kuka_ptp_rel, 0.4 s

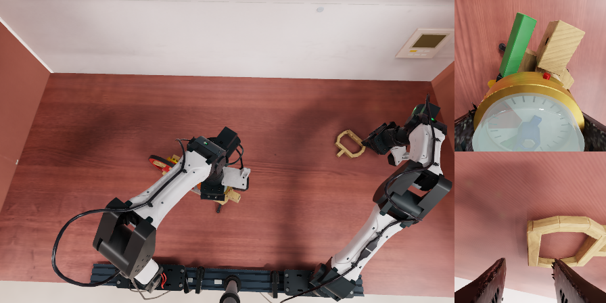R joints -33 141 120 -59 -24 107, 470 -465 50, 34 26 -90, -68 73 -4, 41. L joints -33 102 78 -67 4 60, 267 61 119, -3 -7 -100, -100 6 3, 79. Camera 47 17 934, 38 2 -93, 4 -100 -1

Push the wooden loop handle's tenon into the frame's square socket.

R: PTP_REL {A1 0.34, A2 0.83, A3 -1.34, A4 0.83, A5 0.37, A6 0.42}
R: GRIP(41.2)
L: GRIP(37.3)
